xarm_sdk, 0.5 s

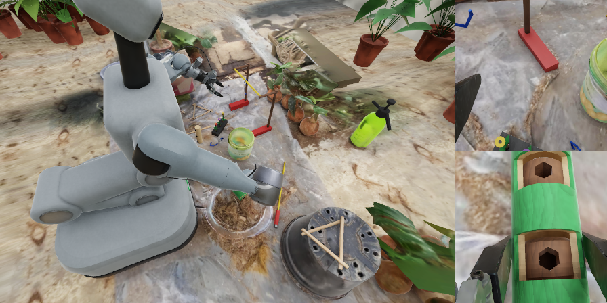R 271 23 33, -18 58 -80, 95 31 0, 52. L 407 428 364, 72 -32 -61, -40 -92 1, 96. Camera 61 -565 1149, 21 56 -80, 94 -35 0
right.set_servo_cartesian([271.1, 22.9, 33.1, -180.0, -37.2, 107.8])
right.set_gripper_position(434)
left.set_servo_cartesian([406.5, 427.8, 363.5, 179.1, -52.5, -23.0])
left.set_gripper_position(805)

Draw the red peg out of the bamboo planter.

right.set_servo_cartesian([256.3, -46.2, 39.1, -180.1, -37.7, 91.7])
right.set_gripper_position(96)
left.set_servo_cartesian([344.9, 315.6, 275.3, 179.0, -52.8, -25.5])
left.set_gripper_position(467)
